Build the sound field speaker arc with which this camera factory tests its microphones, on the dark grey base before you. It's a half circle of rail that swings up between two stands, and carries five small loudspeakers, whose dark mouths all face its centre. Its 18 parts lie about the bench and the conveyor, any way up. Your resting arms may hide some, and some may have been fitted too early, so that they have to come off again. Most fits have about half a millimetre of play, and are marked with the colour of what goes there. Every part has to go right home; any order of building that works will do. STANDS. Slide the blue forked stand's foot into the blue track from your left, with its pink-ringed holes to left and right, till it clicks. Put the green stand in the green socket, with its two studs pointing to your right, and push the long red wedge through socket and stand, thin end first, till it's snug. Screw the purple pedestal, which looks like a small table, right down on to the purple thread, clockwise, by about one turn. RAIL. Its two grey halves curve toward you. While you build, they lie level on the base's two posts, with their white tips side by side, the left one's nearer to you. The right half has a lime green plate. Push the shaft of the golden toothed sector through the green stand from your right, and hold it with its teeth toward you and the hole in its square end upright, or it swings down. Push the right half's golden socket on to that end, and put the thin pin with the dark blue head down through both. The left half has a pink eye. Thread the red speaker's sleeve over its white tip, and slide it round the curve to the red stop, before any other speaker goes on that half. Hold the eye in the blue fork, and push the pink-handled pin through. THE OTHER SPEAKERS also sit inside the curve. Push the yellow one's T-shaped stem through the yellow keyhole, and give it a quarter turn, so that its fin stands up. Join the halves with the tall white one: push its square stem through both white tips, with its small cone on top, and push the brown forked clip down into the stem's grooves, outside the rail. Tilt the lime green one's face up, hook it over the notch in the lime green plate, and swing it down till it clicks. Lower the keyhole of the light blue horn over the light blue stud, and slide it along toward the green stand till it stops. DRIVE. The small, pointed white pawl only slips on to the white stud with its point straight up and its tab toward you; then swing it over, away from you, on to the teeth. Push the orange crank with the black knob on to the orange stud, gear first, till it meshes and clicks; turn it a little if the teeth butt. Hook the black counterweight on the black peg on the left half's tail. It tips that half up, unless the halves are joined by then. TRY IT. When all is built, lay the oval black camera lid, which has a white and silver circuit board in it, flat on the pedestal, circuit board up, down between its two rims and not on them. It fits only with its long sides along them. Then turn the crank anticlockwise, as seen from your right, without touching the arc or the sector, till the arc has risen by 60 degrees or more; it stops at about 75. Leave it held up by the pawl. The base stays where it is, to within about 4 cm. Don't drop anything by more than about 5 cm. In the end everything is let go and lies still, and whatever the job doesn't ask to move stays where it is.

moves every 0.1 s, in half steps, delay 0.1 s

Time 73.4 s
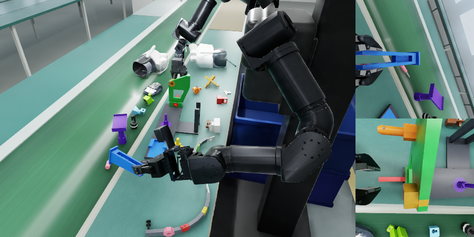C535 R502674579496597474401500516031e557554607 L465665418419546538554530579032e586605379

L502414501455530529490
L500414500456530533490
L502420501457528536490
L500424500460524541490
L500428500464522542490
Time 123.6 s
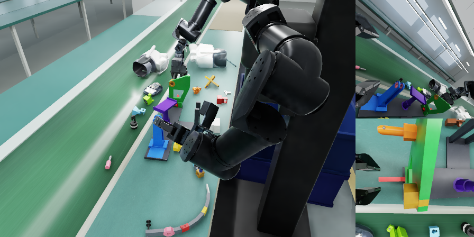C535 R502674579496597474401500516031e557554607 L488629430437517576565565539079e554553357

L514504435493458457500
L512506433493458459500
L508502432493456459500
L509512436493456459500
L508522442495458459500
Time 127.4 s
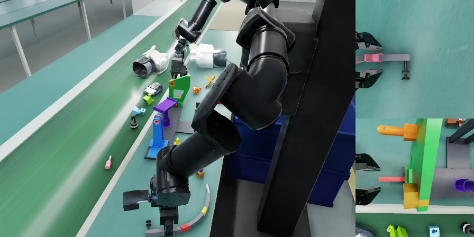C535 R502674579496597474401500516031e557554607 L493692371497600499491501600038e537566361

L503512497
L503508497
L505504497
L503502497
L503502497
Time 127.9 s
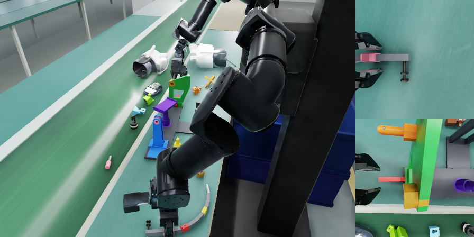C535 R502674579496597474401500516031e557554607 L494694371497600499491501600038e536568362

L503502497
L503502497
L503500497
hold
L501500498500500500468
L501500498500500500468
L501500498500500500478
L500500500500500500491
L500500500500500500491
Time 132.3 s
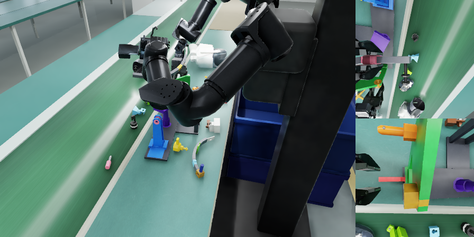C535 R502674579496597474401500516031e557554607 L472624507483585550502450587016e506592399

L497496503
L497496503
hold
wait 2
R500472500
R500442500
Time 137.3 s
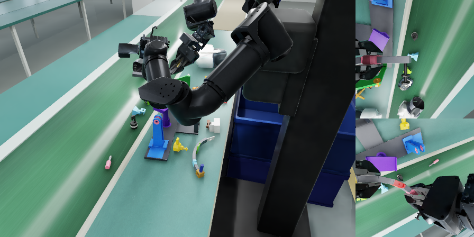C535 R495621517436576490434452558013e540532589 L471624508483585550502450586016e505593401

R502500499500500500488
hold
hold
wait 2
L500500500500500500514
L500500500500500500511
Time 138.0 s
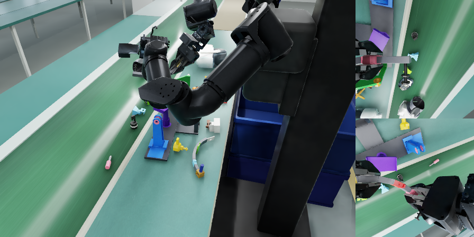C535 R496621517436576490434452558013e540531589 L471624508483585550503450586016e505593401

L500500500500500500508
R495498503
R495498503
R495498503
R495498503
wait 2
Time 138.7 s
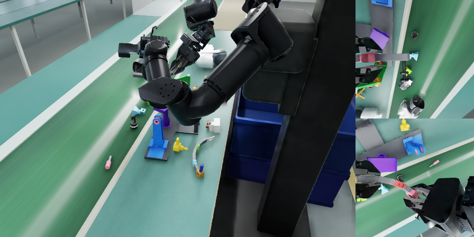C535 R496621517436576490434452558013e540532589 L471624508483585550503449586025e505592400

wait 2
L506480487
L509460475
L503458474
L501468480
L502480469
L501486459499502504500e510470457
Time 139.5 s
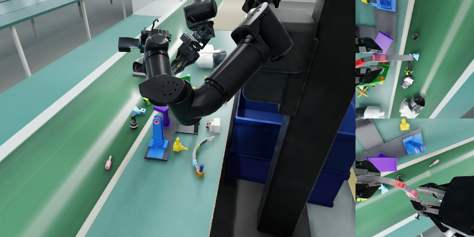C535 R496621517436576490434452558013e540532589 L473616504483585550503449586025e506589396

L498502439498502508500e522466442
L497514429495504511500
L496528395494506515500
L497534368493508517500
L495540351491506518500
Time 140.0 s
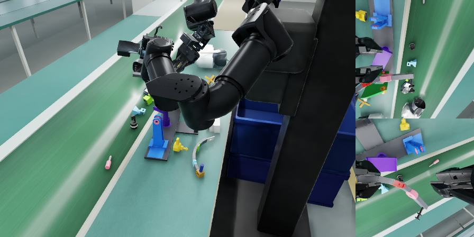C535 R496621517436576490434452558013e540532589 L473618485477584550512452587025e514580380

L497540354491506518500
L500540357489506516500
L501538361490504514500
L501532382490504512500
L503530399491504510500
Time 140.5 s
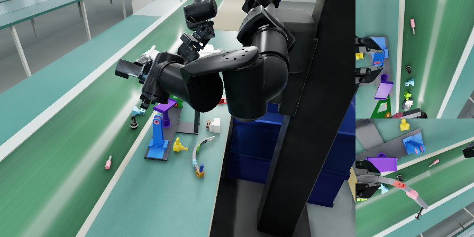C535 R496621517436576490434452558013e540532589 L471626452466581547525460588025e535558362

L503522428494504507500
L503518443497502503500
L502510471e511470499
L502506486e502480501
L503504497
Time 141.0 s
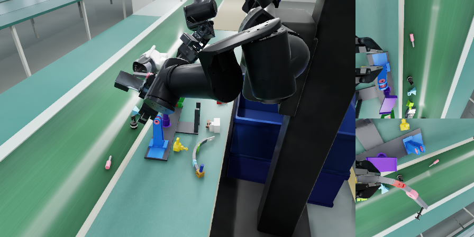C535 R496621517436576490434452558013e540532589 L471630439463581546530464588025e542547359

L505502497
hold
hold
hold
hold
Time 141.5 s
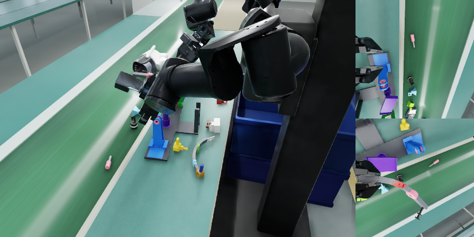C535 R496621517436576490434452558013e540532589 L471630438463581546530464588025e542547360

hold
L489516501493510504516
L478532504485520508516
L464548509480528511511
L456554511478534513500
L449564513473540513500
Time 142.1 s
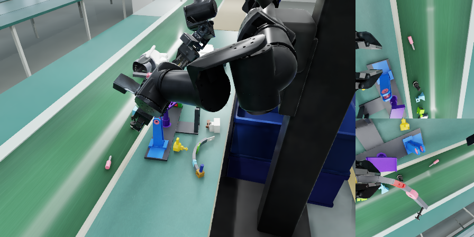C535 R496621517436576490434452558013e540532589 L467638438466584541546477586040e536557361

L442566515471544515500
L443564519473544515500
L447560519475540514500
L454560516475540514500
L455560514475540514500
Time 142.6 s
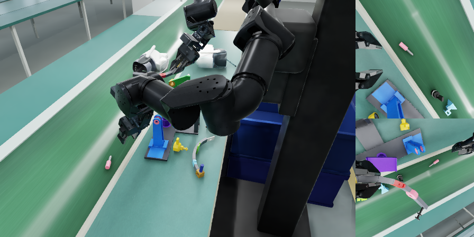C535 R496621517436576490434452558013e540532589 L454655440468590531577506563041e523577371

L455566514473540513500
L455570514472542513500
L456570517470544512500
L453570512469544514500
L459560512474536511500e475528545
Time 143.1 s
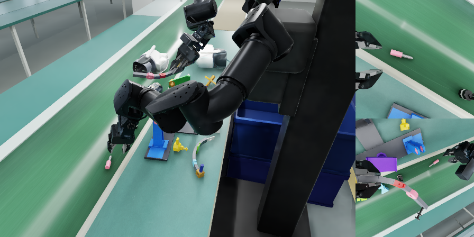C535 R496621517436576490434452558013e540532589 L441671442465592520592529525041e514585382

L465552505479530509500e481526538
L475538508486522506500
L483532502488516505500
L487512503495508505500
L496504501
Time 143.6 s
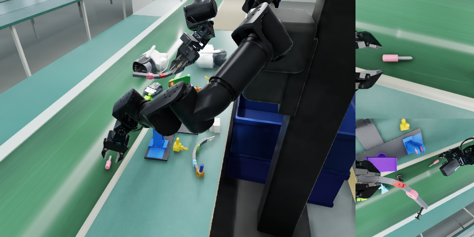C535 R496621517436576490434452558013e540532589 L435682444463592514593537500041e510590390

L496498501
L496498501
L496498501
L496498501
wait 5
L493502502500498484500
L486504505502498469500
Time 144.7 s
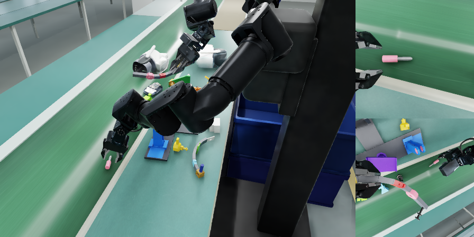C535 R496621517436576490434452558013e540532589 L434682444465593514593536500041e509590391

L476496506504498470500
L479498502503496476500
L485500502501496480500
L488500505501498480500
L487500503501498480500
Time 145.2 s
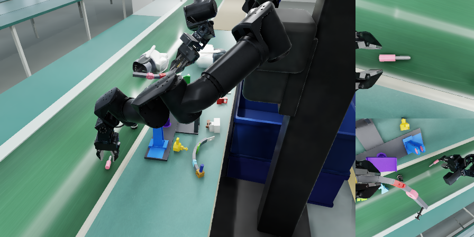C535 R496621517436576490434452558013e540532589 L431683445487598516599512502041e503589401

L485500502501498480500
L489500501502498486500
L494500500502498494500
hold
hold
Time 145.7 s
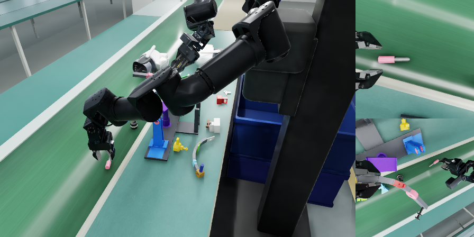C535 R496621517436576490434452558013e540532589 L429683445499599517600501503041e500589409

hold
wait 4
L503522505
L504544509
L506552510
L503548505
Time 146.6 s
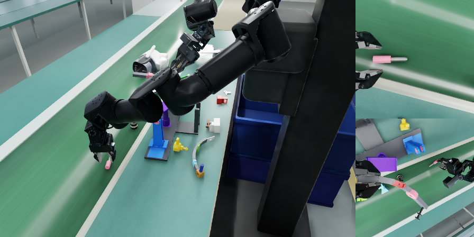C535 R496621517436576490434452558013e540532589 L429688447499598518600500503041e500591413

L500534500
L502526501
L501518498
L502514501
L501508498
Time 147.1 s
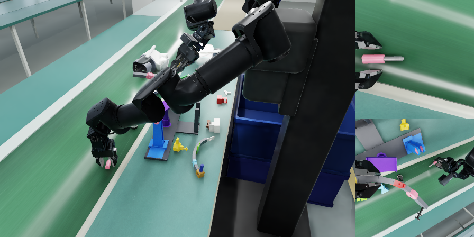C535 R496621517436576490434452558013e540532589 L429695448499598517600500503041e500595420

L501504498
L501502496
L501502496
L499502496
L500502494
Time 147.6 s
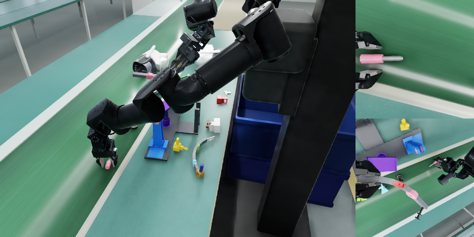C535 R496621517436576490434452558013e540532589 L429695448499598517600500503041e500595421

hold
hold
hold
L498500499500500500467
L500500500500500500467
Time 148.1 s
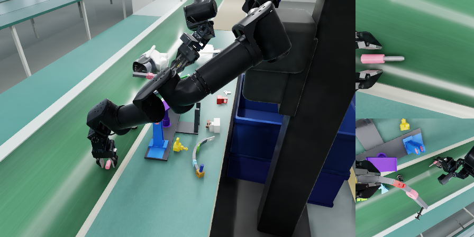C535 R496621517436576490434452558013e540532589 L429695447499599517600500503036e500595421

L499500502500500500477
L501500502500500500492
L500500500500500500492
L499500502500500500492
hold
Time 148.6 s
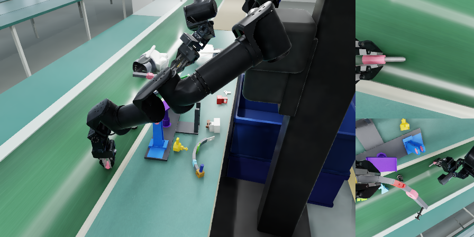C535 R496621517436576490434452558013e540532589 L429695447499599517600500503017e500595420

hold
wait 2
L499482502
L500462500
L508450500501502502490
L520448501
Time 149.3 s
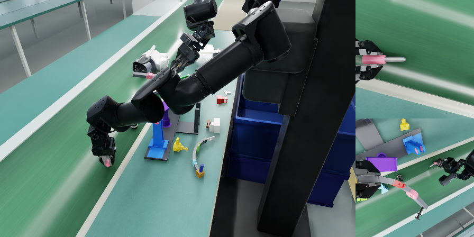C535 R496621517436576490434452558013e540532589 L430691448499599517600500503017e500593415

L542454507505506505490
L553456511506508508490
L574454510505510505490
L585450515504512507490
L595442518508514510490
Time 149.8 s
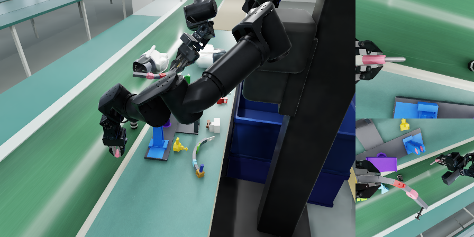C535 R496621517436576490434452558013e540532589 L443680450495598519600505498017e505587396

L603438518508514508490
L602440516506512508490
L597442516506512508490e544484446
L584450513504512507490e539488457
L572458511505510505490
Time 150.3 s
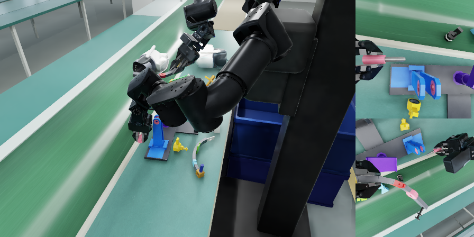C535 R496621517436576490434452558013e540532589 L466665455490596525598514488017e515581380

L552470508505506505490
L538478504503504505490
L521488500
L506496500
hold
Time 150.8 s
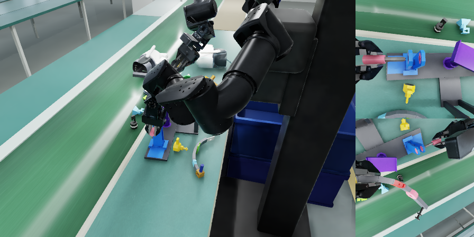C535 R496621517436576490434452558013e540532589 L476659457488595528597518483017e519579375

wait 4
R506518477490504497490
R513534454481506495490
R524558428470508490490
R528570412464512488490
R535582402458514486490
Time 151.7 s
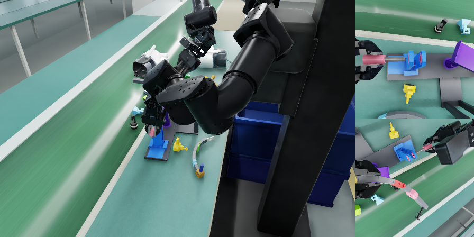C535 R497628507437575482437464568013e536541588 L476659456487595528597518483017e519579375

R539584397456512486490
R539578411463510486490
R535570425468510487490
R526552443476508489490
R524542457482506491490
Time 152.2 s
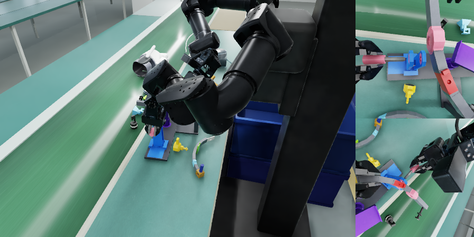C535 R503644486440571464443493582013e532566583 L476659456487595528597518484017e519579375

R513520475491502495490
R511510491
R503502497
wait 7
R502504501498502499490
R502506501
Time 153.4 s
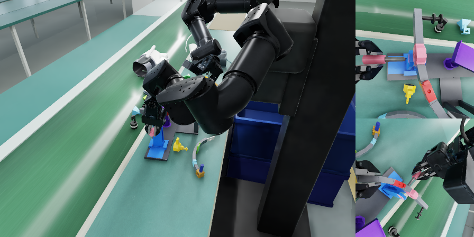C535 R505648482441571461444500583013e532573581 L476659456487595528597518484017e519579375

R501510502
R499512504
R501514502
R501514502
R502514501
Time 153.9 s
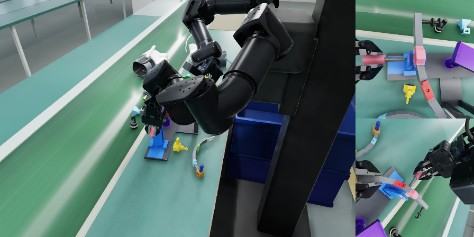C535 R505650482441571461445500583013e532575581 L476659456487595528597518484017e519579375

R500514500
R500514500
R500510500
R500510500
R500512500
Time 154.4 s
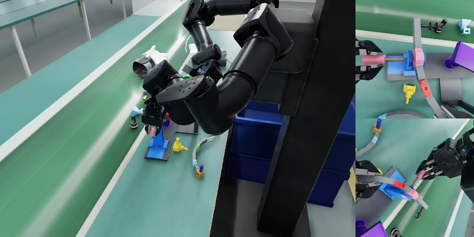C535 R505653482441571461445500583013e533576580 L476659456487595528597518484017e519579375

R502516501
R502514501
R502512501
R500512500
R500514500
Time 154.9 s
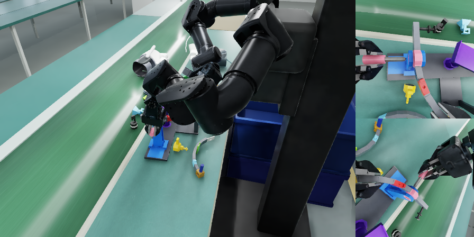C535 R505656482441571461445500583013e533578580 L476659456487595528597518484017e519579375

R500512500
R502506501
R502502499
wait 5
R500500500501500498490
hold
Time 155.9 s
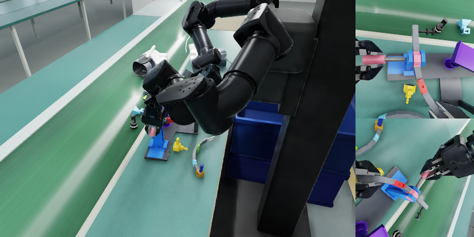C535 R505658482441571461445500583013e533579579 L476659456487595528597518484017e519579375

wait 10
R499500502
R499500502
R500500500
hold
hold
L501498504
L502498509
L503498513
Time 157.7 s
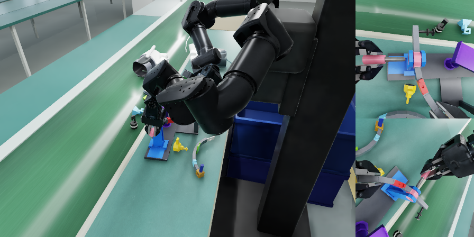C535 R505658482442571461445501583013e533579579 L476660456487595528597517484017e519579375

L503496513
L503496513
L503498513
L504498516
L503496518502502499490
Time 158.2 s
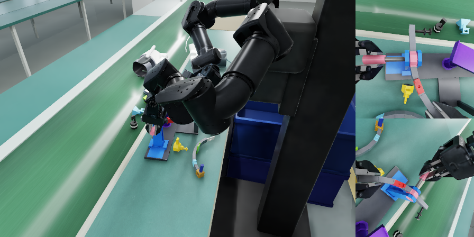C535 R505658482442571461445500583013e533579579 L477660458487595528597517484017e518580376

L504496522
L506498524
L506498522
L506498524
L507498529
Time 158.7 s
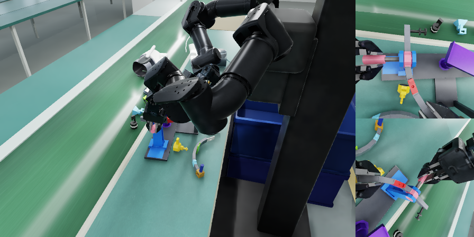C535 R505658482442571461445500583013e533579579 L477659461488595528597517484017e516582378

L507498529
L506498524
L506498524
L505498518
L503498518
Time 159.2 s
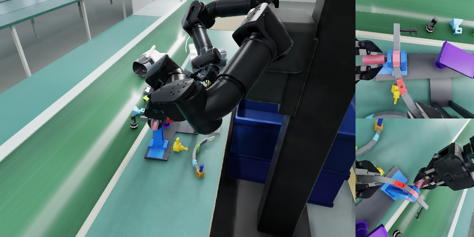C535 R505658482442571461445500583013e533579579 L478659466488595528597517484017e514584382

L503498518
L505498520
L505498514
L505498514
L502498507
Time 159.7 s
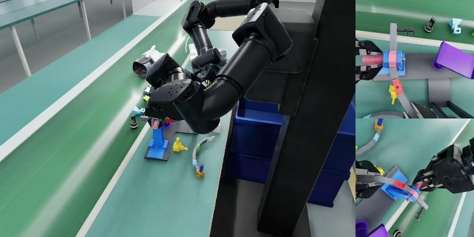C535 R505658482442571461445500583013e533579579 L478659468488595528597517484017e513585383

L501500502
L499500502
hold
hold
hold
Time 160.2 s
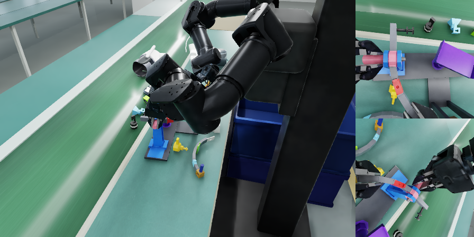C535 R505658482442571461445500583013e533579579 L478659468488595529597517484017e513585383

hold
L501500502500500500521
L501500502500500500521
L501500502500500500517
L500500500500500500505
hold
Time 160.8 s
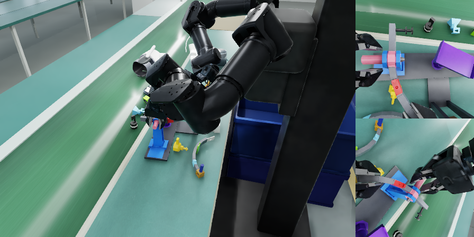C535 R505658482442571461445500583013e533579579 L478659468488595529597517483036e513585383

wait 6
R499500502500502500520
R499500502500502500520
R498500501500500500516
R493500502
R493498504
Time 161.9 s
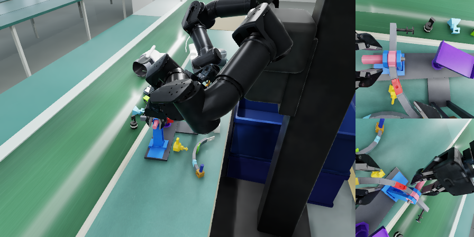C535 R506658481442572460444501583030e533579579 L478659468488595529597517483036e513585383

R495498503
R497500503
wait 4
L504476495
L506454487
L501448488
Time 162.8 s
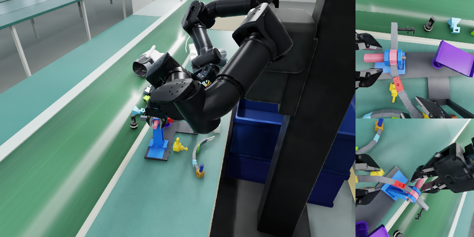C535 R505658482442571461445501583030e533579580 L479657467489595528597516484036e513584382

L501458490
L501478496
L499490498
L500498500
hold
